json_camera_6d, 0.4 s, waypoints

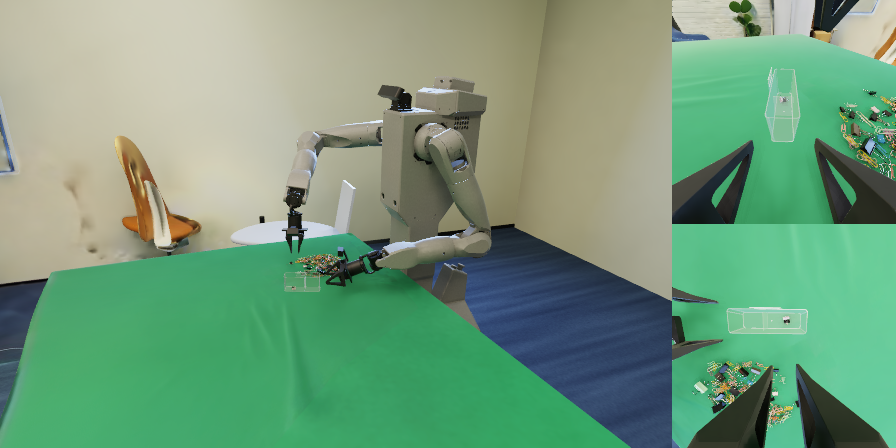R -169 109 1822, 0 100 10, -100 0 1, 27. L -30 219 1804, -93 35 13, 0 -35 94, 73. Camera 879, 0 -94 -34
{"right": {"position": [-0.169, 0.109, 1.822], "rotation": [-0.010, 0.095, -0.995, -1.000, 0.000, 0.010], "gripper": 0.027}, "left": {"position": [-0.030, 0.219, 1.804], "rotation": [-0.373, -0.869, -0.325, 0.000, -0.350, 0.937], "gripper": 0.073}}

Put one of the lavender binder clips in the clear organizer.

{"done": true}
